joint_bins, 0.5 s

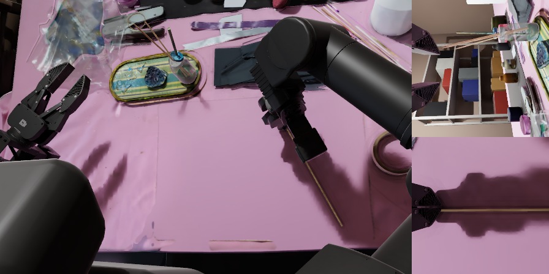R joints -45 -35 67 -85 71 -69 55, 336 -142 13, 0 0 -100, -49 87 0, 1. L joints 6 81 -53 -106 -136 48 -10, 384 254 229, 83 -55 -11, 56 83 4, 43. Camera 113 -213 894, 21 27 -94, 6 -96 -26

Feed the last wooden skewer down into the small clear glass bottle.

126 111 122 94 105 134 147 0 128 128 128 128 128 128 128 101
